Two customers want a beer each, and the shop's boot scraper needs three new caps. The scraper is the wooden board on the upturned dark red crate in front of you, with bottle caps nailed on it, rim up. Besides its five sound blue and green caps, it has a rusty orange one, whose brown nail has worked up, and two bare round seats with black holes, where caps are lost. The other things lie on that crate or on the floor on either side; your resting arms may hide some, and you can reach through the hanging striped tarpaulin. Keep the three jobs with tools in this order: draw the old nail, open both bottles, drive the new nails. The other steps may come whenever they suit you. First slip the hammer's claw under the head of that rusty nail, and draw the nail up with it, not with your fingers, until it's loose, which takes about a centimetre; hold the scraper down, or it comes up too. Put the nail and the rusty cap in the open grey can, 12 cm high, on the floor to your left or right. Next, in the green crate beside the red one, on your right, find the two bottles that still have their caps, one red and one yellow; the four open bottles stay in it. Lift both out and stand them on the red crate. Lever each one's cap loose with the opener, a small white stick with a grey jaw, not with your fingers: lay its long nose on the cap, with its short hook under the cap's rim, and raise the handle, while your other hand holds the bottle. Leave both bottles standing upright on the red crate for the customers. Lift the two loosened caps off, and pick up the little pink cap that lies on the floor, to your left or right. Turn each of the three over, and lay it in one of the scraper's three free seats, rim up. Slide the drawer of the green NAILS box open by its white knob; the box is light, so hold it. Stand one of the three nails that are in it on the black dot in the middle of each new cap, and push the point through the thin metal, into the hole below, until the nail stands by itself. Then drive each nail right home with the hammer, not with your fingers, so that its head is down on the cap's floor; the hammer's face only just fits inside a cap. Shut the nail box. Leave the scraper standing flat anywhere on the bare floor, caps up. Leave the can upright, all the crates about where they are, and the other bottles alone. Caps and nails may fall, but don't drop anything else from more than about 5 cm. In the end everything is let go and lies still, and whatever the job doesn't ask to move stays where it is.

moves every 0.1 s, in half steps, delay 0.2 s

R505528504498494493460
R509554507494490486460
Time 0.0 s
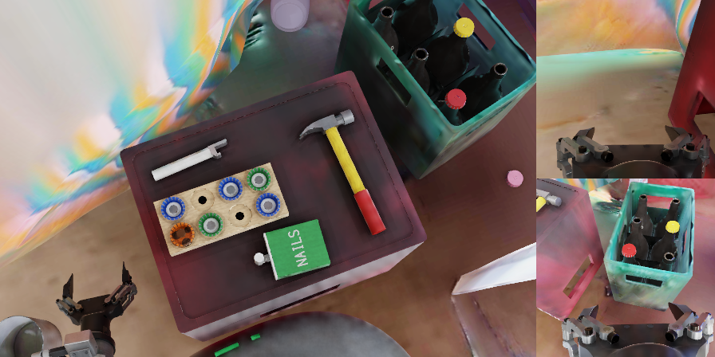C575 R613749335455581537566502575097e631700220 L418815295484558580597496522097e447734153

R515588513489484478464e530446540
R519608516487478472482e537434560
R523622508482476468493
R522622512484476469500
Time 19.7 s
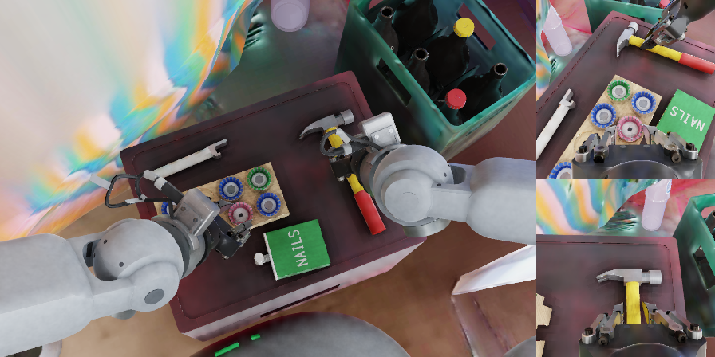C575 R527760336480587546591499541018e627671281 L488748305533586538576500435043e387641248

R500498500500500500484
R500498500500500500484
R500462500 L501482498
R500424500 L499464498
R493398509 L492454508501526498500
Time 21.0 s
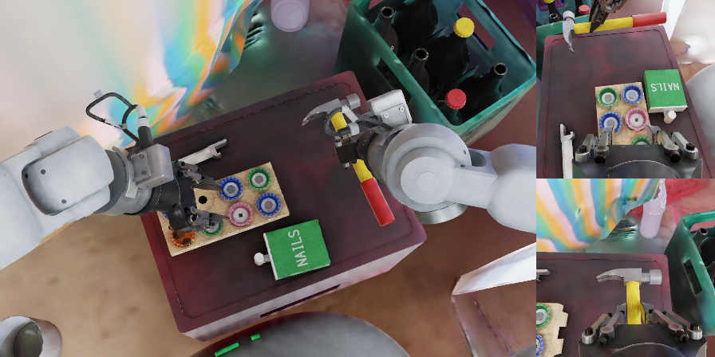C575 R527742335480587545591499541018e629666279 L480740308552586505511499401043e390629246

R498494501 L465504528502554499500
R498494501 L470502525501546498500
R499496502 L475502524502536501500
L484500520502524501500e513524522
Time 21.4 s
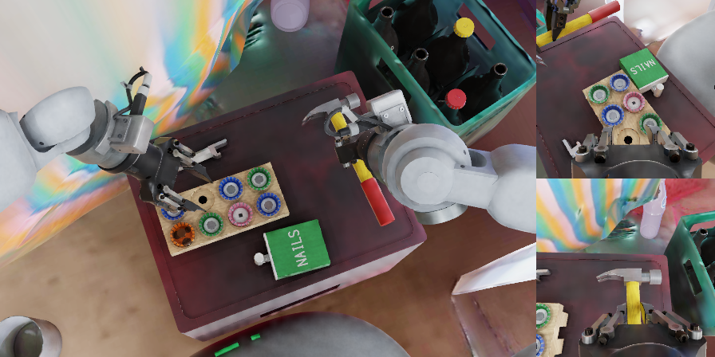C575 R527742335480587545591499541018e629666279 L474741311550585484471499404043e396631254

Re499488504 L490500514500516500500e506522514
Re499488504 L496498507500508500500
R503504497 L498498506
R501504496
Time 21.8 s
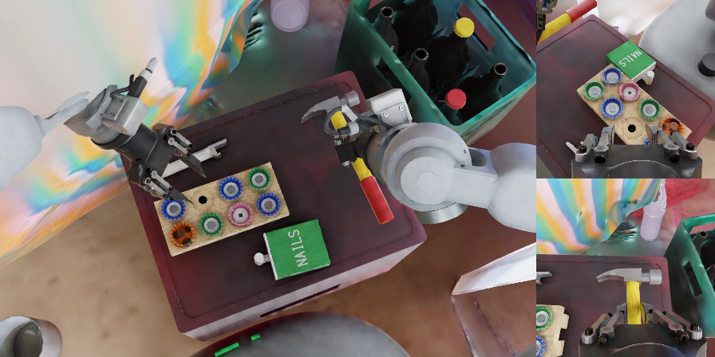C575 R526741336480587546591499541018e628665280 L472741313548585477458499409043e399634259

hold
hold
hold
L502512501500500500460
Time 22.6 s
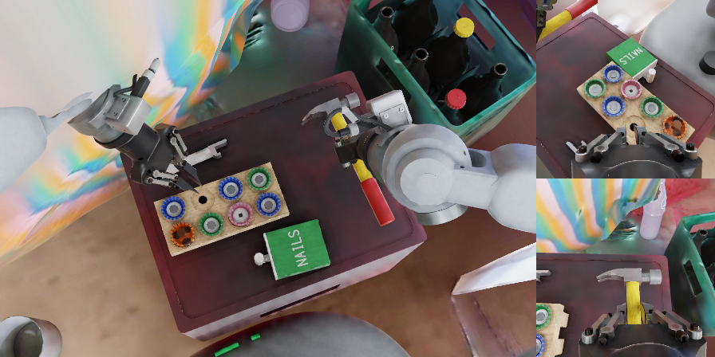C575 R527742335480587546591499541018e628665280 L472745313548585477459499409000e400636260

L495522503499498502500
L495516503
L496514501501500502500
L496510501
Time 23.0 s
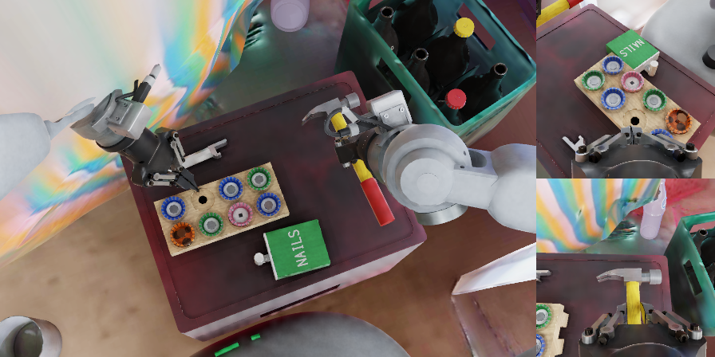C575 R527742335480587546591499541018e628665280 L472749314547585477459498409000e400639261

L496508501e494514498
L498508499e494514498
L499508498
L494506498
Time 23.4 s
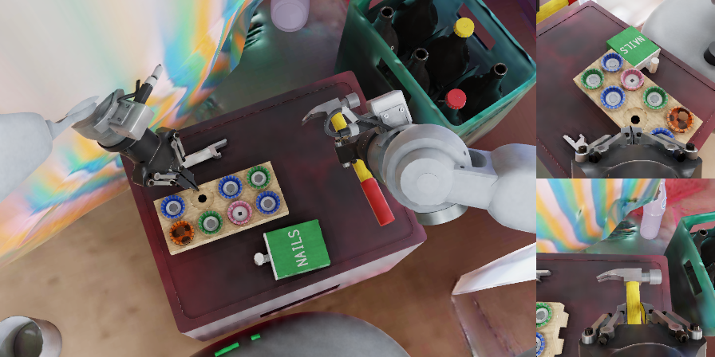C575 R527742335480587546591499541018e629665279 L472750314547586478458499409000e400640261

L494506500
L496506501
L496506499
L494506498
L494506500
L494506500
L494506498
L496506499
L496506499
L494504498
R496492507511490497490 L494504500
R492484512522478496490 L494506500
R488480507531466492490 L494506498
R489478509541458488490 L496506501
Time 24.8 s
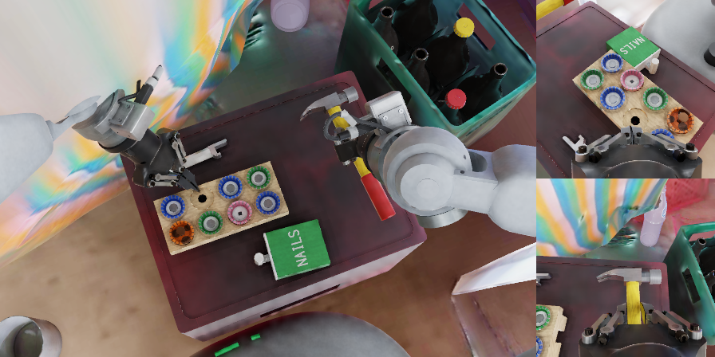C575 R525739338477582552588494548018e630664278 L472750314547586478458499409000e400640261

R486480506543456487490 L496506501
R489484503543458487490 L494506498
R488484499543458487490 L494504498
R490486497544460485490 L496506499
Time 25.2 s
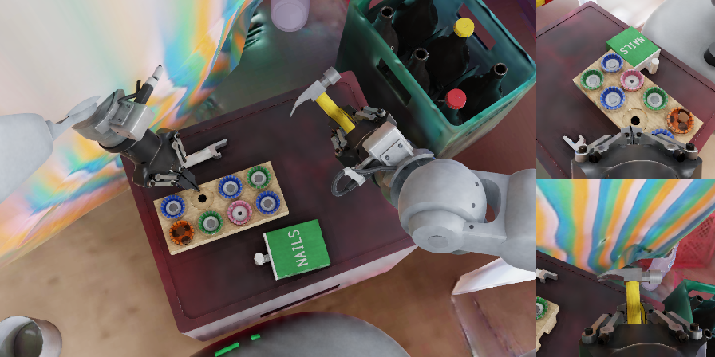C575 R521732341464564568567467567018e634662270 L472750314547586478458499409000e400640261

R489488495544462485490 L494506500
R488490492544462483490 L494506500
R488494490547462482490 L496506499
R486494490547464482490 L494506498
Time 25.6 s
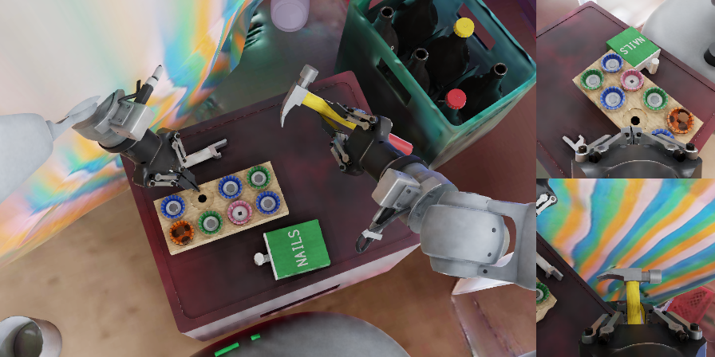C575 R516727340447543573540437566018e637659264 L472750314547586478458499409000e400640261

R481496486545464481490 L494506500
R478494483545462479490 L496506501
R472494480544462477490 L494506498
R469494479544464477490 L494506498
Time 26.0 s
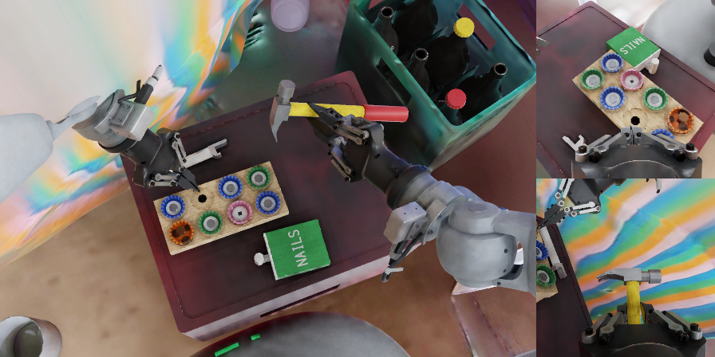C575 R510723336430525567512412546018e637658262 L472750314547586478458499409000e400640261

R458490472544462477490 L496506501
R450492463544460477490 L494506500
R441488457544458477490 L494506498
R436486455542458476490 L496506499
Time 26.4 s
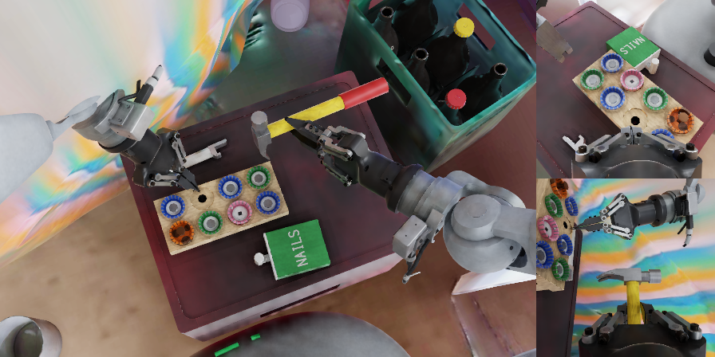C575 R501722329416520551486402515018e637659263 L472750314547586478458499409000e400640261

R430486447544458477490 L494506500
R425486440544458477490 L494506500
R424490429543458479490 L496506499
R422488422545456481490 L494506498
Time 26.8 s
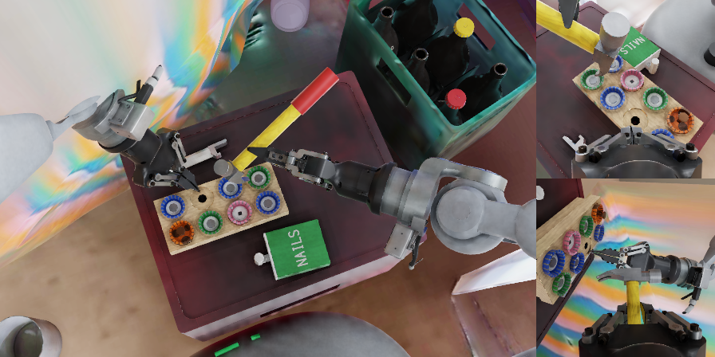C575 R488721317408525530468408477018e634662268 L472750314547586478458499409000e400640261

R426494417545456481490 L494506500
R428494416544458483490 L496506501
R433496413544458483490 L494506498
R435496411546458484490 L494504498
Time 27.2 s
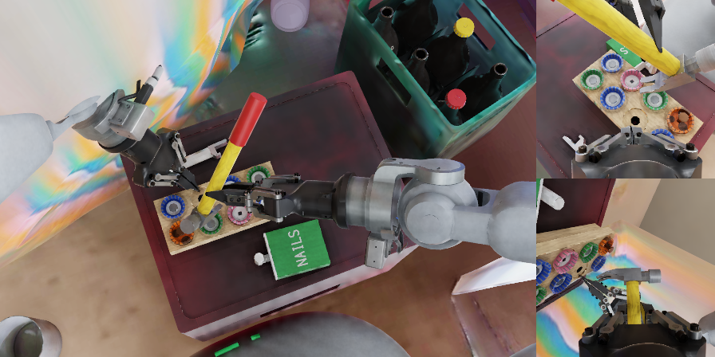C575 R474722302406534510467429438018e629667278 L472750314547586478458499409000e400640261

R439504414546460484490 L496506501
R443512414544460483490 L494506500
R463522440525474492490 L494506498
R481528470506488500490 L496506499
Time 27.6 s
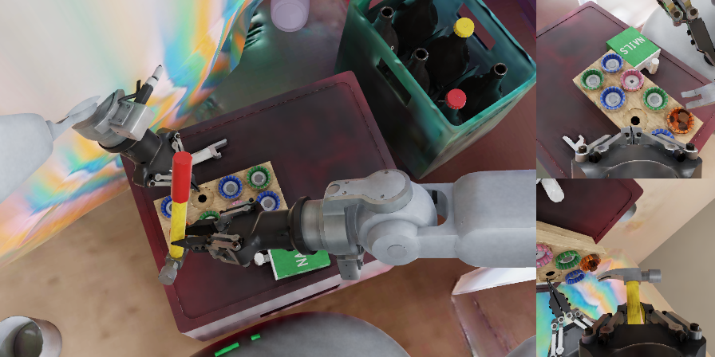C575 R464725286412547498481460411018e621671288 L472750314547586478458499409000e400640261

R496530491 L494506498
R496522499 L494506500
R497508497 L496506501
R497504497 L496506499
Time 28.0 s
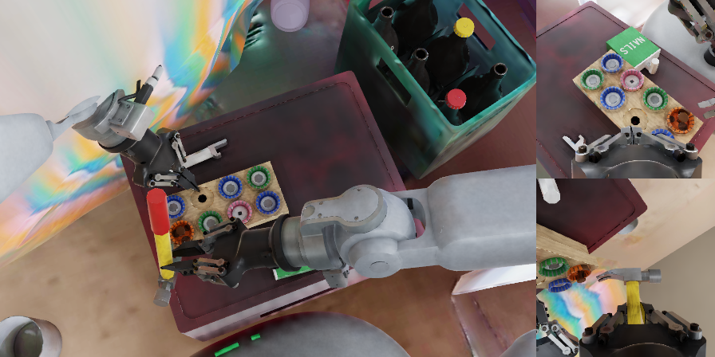C575 R462730282412547495485463408018e617673293 L472750314547586478458499409000e400640261

L494506498
L494506500
L494506500
L494506498
L496506499
L496506501
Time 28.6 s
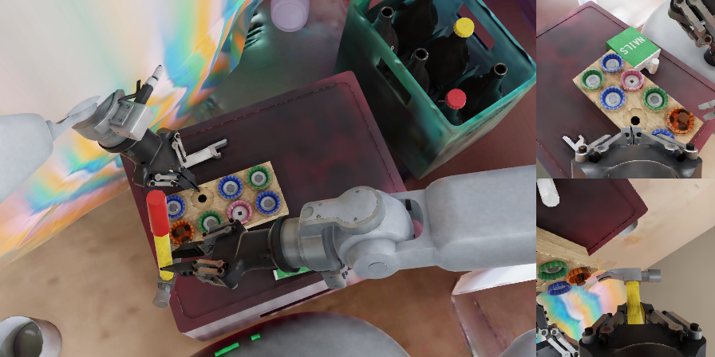C575 R461730282412547495485463408018e616674293 L472750314547586478458499409000e400640261

L494506498
L494504498
L494506498
L494506500
L494504500
R503502505 L494506498
R504504509 L496506499
R507508521498502499490 L496506501
R509510525 L494506500
R509508527 L494506498
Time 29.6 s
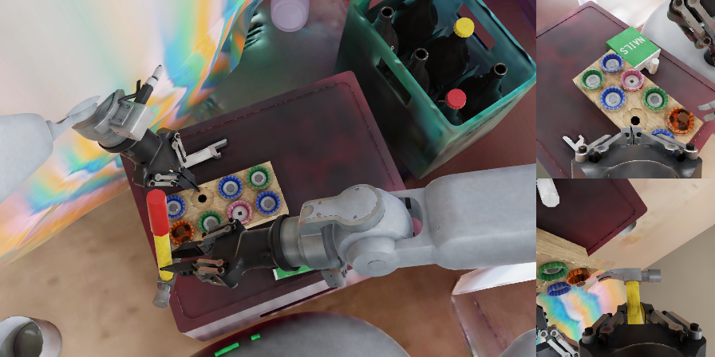C575 R461731283412547494486462409018e617673293 L472750314547586478458499409000e400640261

R507504527 L494506498
R505502526 L494506498
R505500528 L494506500
R504494524 L494506500
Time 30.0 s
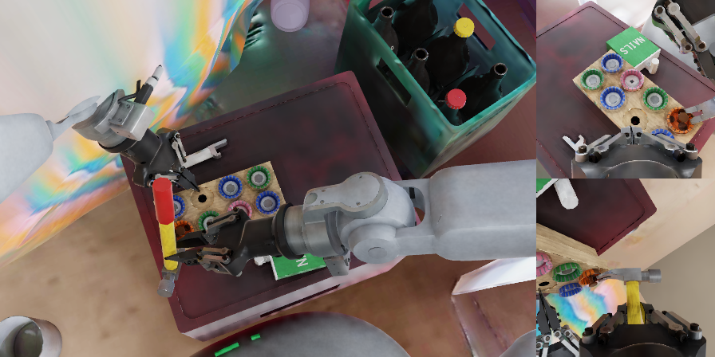C575 R463732287412547494485461409018e617673292 L472750314547586478458499409000e400640261

R503488519 L496504499
R503482513 L496504499
R502478507 L496504499
R501472504 L496504499
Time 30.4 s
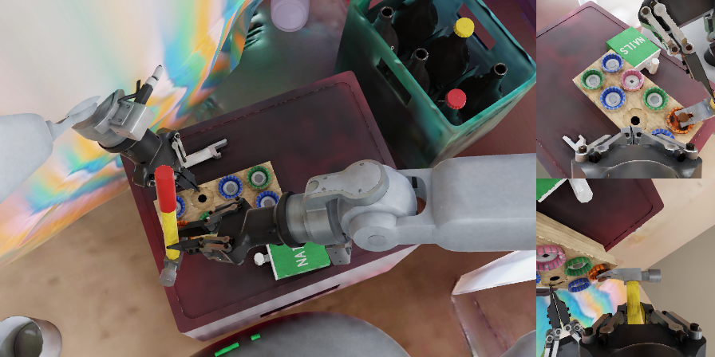C575 R463731290412547494485461409018e618672292 L472750314547586478458499409000e400640261

R499470504 L497504497
R496476486
R492484469
R490486460
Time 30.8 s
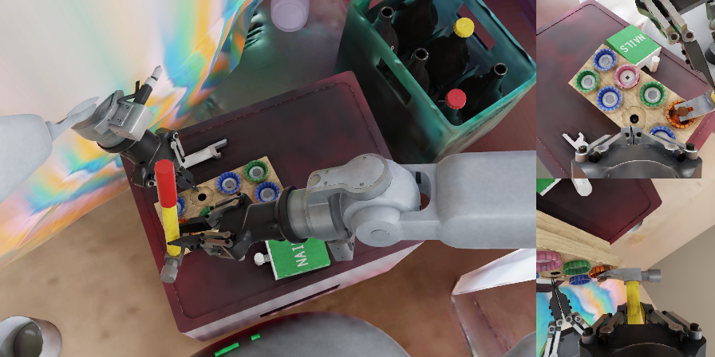C575 R464729291413548495484461409018e618671292 L471750314546586478459499409000e400640261

R491490458
R495494474
R497498482
R498498491
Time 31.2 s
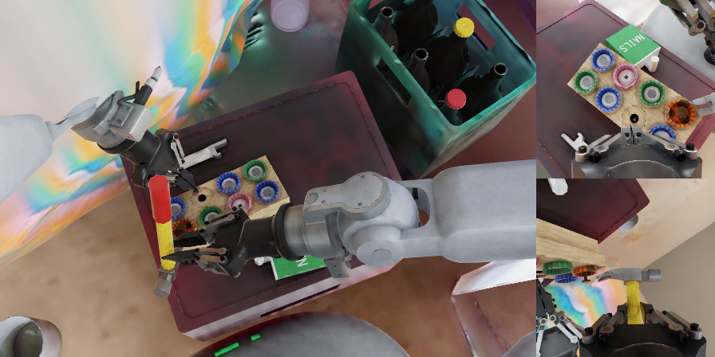C575 R462727284412547495485461409018e618671292 L471750314546586478459499409000e400640261

R500498494
hold
hold
hold
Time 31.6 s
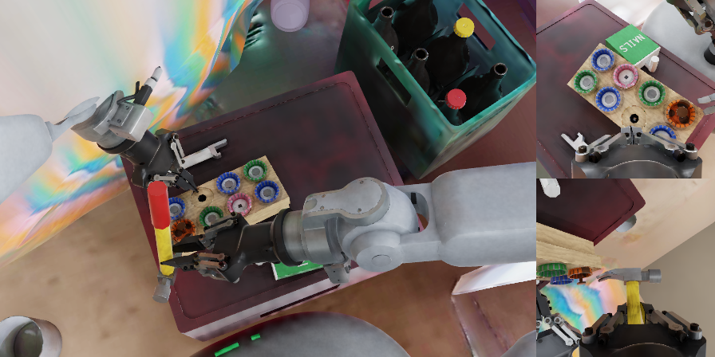C575 R462727283412547495485461409018e618672292 L471750314546586478459499409000e400640261

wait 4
L501500498
L501498496
L504498495
L504498493
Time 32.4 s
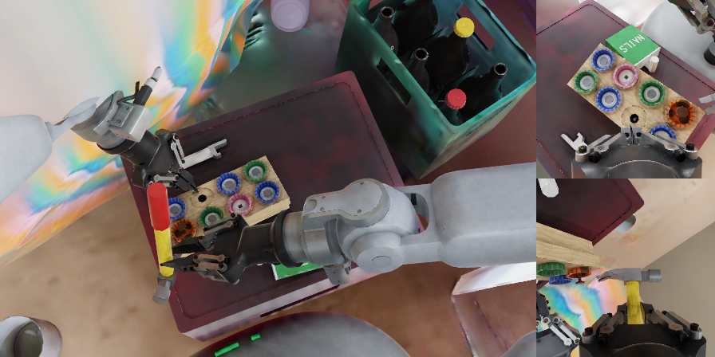C575 R462726283412547495485461409018e618672292 L471750313546586478459499409000e400640261

L505496491
L505496491
L504498493
L504498493
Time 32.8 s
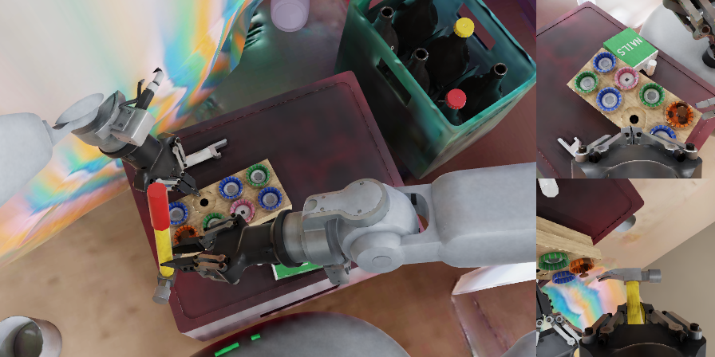C575 R462726283412547495485461409018e618672292 L472750311546586477458498409000e399640260

L501482496
L501464498
L502462480498502493500
L506468458494504484500e464512471
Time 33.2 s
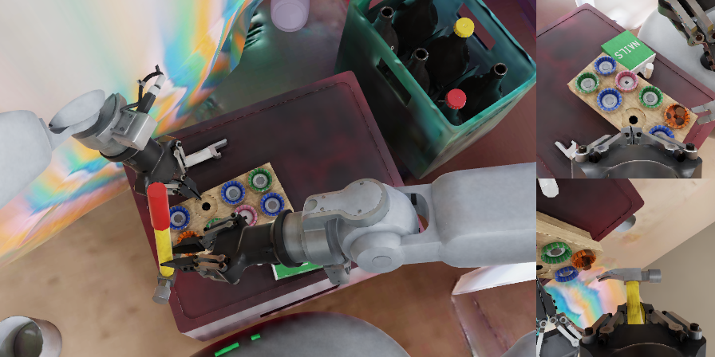C575 R462726283412547495485461409018e618672292 L472747311546586478459498409000e397639258

L503482453492504483500e464522471
L507490458494506484500
L509494469495504488500
L503496480496502493500
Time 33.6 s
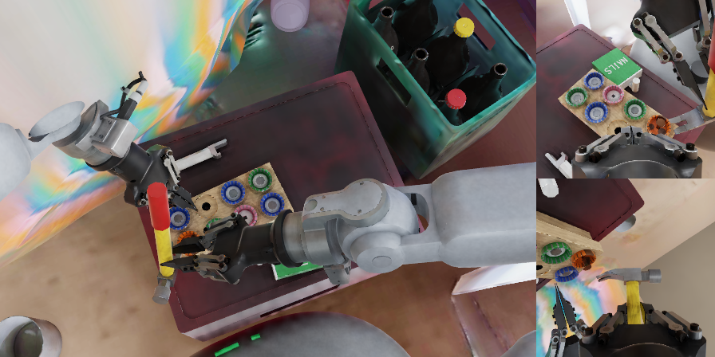C575 R462726283412547495485461409018e618672292 L473742303554579473456499410000e392640254

L503496490
L503496497
L503498497
L503498497
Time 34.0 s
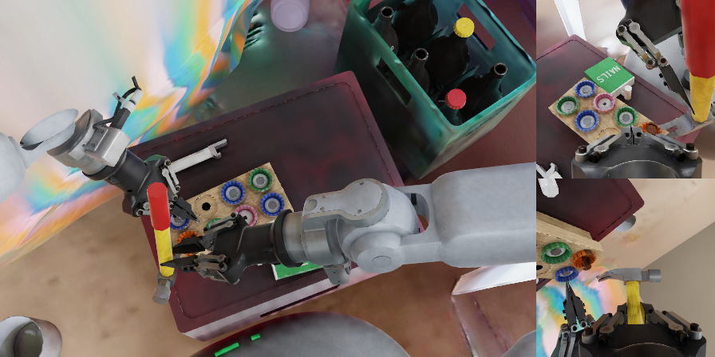C575 R462726283412547495485461409018e618672292 L473742300557577471456499410000e391641252

hold
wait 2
R507508491 L499520502
R512514480 L497542503502500499500
R518518474 L495546505
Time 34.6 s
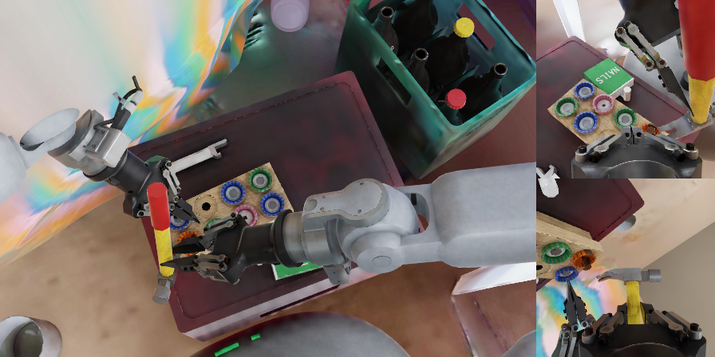C575 R462727283412547495485462409018e618672292 L473743300557577471455500411000e391642253

R518518474 L493534502501500502500
R511512484 L495518505
R504504495 L498506501
L499506502
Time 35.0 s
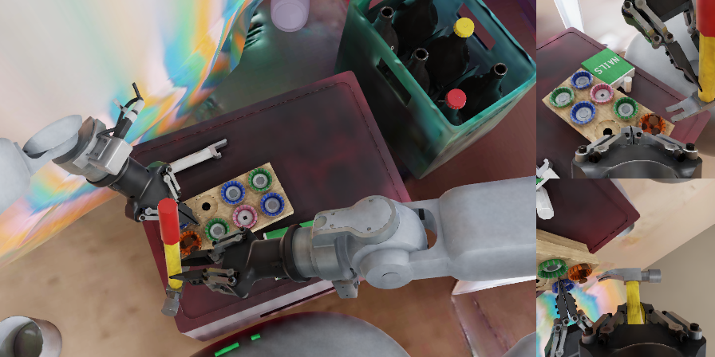C575 R465730278412547495485461409018e620672290 L472749300557577472455501411000e391645253

L499506502
L498506501
L498506499
L498506499
L498506501
L498506501
L498506499
L498506499
L498506501
L498506501
R499504504 L498506499
R500508508 L498506499
R500514516 L498506501
R500516521499500502490 L498506501
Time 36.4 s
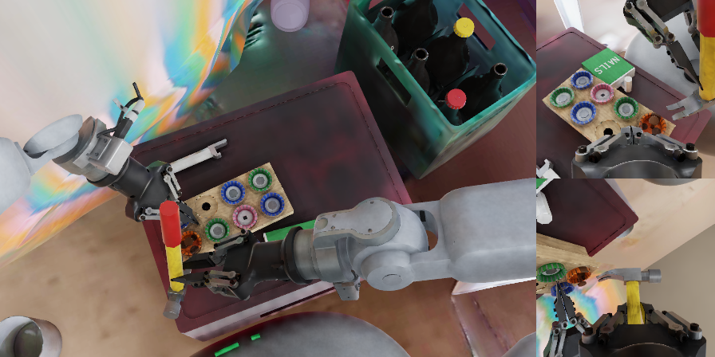C575 R465730279412547495485461409018e620672290 L473749300557577472455501411000e391645254

R502512521 L498506499
R504508522 L498506499
R504504522 L498506501
R503502526 L498506501
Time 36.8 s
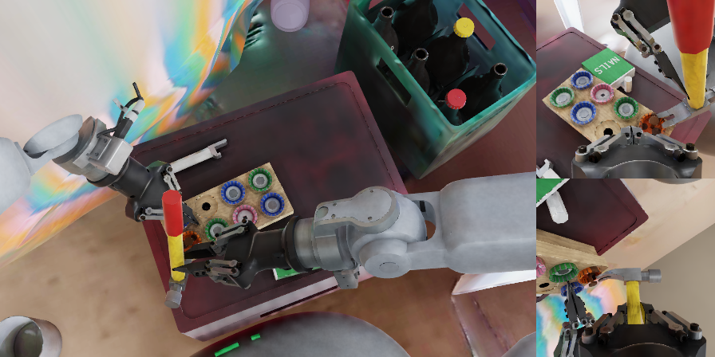C575 R466732283411546494486461409018e620672290 L473749300557577472455501411000e391645254

R503496519 L498506499
R503490513 L498506499
R500482506 L498506501
R499478502 L498506501
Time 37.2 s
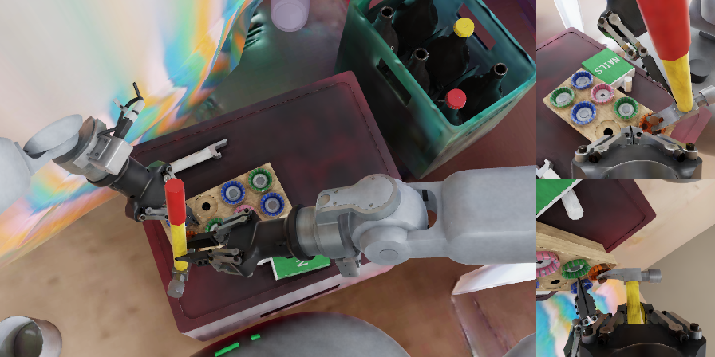C575 R466732287412546494485461409018e621671289 L473749300557577472455501411000e391645254

R498474499 L498506499
R496474499 L498506501
R496480499 L498506499
R499492498 L498506499
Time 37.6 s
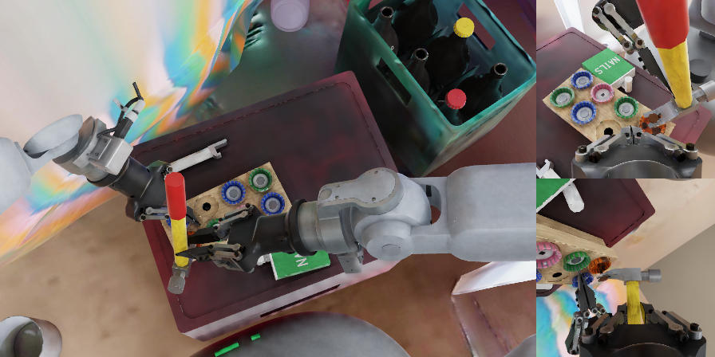C575 R466728287412546495485461409018e621670289 L473749301557577472455501411000e391645254

R499496498 L498506499
L498506499
L498506499
L498506499
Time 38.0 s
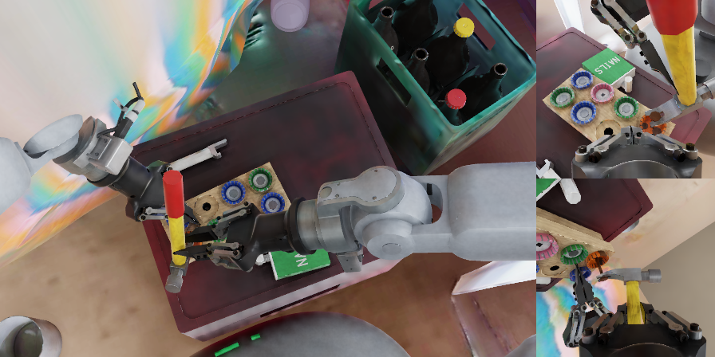C575 R466727287411546495485461409018e621670289 L473749301557577472455501411000e391645254

L498504499
L498504499
L498504499
L498504499
L498504499
L498504499
L498504499
L498504499
L498504499
R498500485 L498504499
R497500468 L498504499
R494500455 L498504499
R493502452 L498504499
R496502470 L498504501
R498502485 L498504501
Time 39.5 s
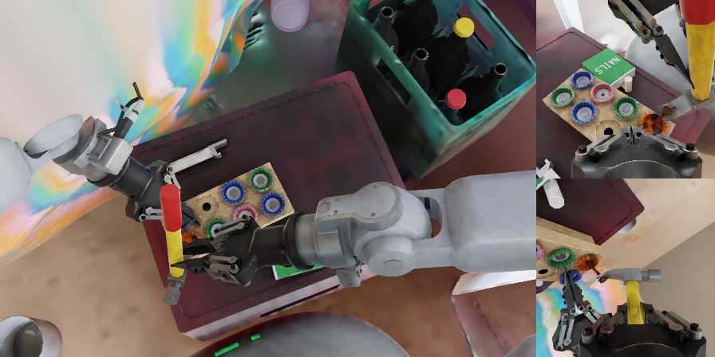C575 R465727281412546496484462409018e621670289 L473749301557577472455501411000e391645254

L498504499
L498504499
L498504499
L498504499
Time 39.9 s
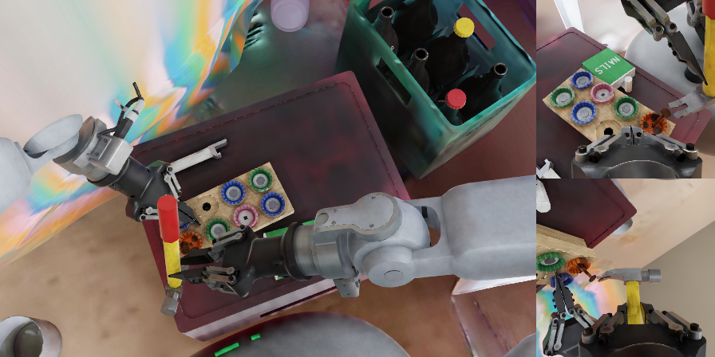C575 R465727279411546495485461409018e620671289 L473749301557577472455501411000e391644254

L498504499
L498504499
L498504499
L498504499
L498504501
L498504501
L498504499
R500482494 L493488502
R498462485 L491470504
R509458507481516501490 L487454501499482504500
R521466535460534501490 L487446496499462504500
R533486561454544500490 L490462483499450504500
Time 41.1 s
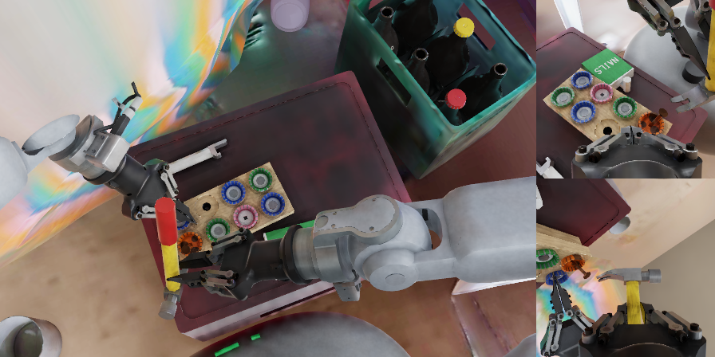C575 R465722278411546495481455413018e622669288 L471745301557579475460499408000e389642249

R534498565454544500490 L497480472498446506500
R536504564452544499490 L501488465496446505500e449502409
R536506566454546502490 L503488468497446503500e453514408
R535506568456546502490 L505486468499446504500
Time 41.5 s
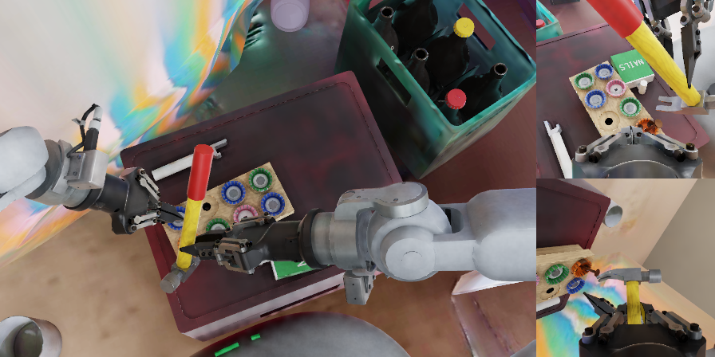C575 R471721290412547507457429444018e627667282 L467740299558582498501498400000e379637233

R536508564454546502490 L505486468498446506500
R538506565455548504490 L507486469499446504500
R539506563457548507490 L504486470499446504500
R539510561456548509490 L505486468498446506500
